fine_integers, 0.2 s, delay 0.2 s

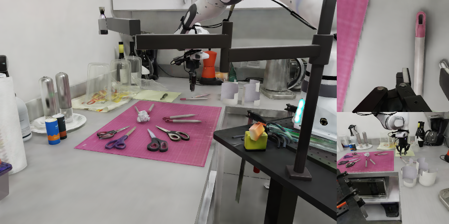R 703 51 66, -2 -1 -100, 92 -40 -2, 39. Camera -506 759 413, 86 -40 -33, -42 -91 0
70324,5111,6556,-26220,-17220,406,3885

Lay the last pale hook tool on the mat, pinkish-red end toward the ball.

70443,4961,3199,-26290,-17231,-8,3910
